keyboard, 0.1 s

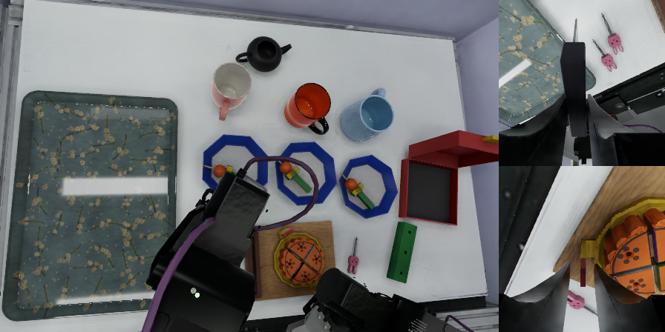R 299 648 -163, -21 97 -14, -53 1 85, 23. L 25 529 -56, 10 98 14, 84 -1 -55, 18. Camera 708, 21 97 15, 98 -21 0

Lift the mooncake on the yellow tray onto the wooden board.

R> a1 r11 k1 e2 l1 L> x18
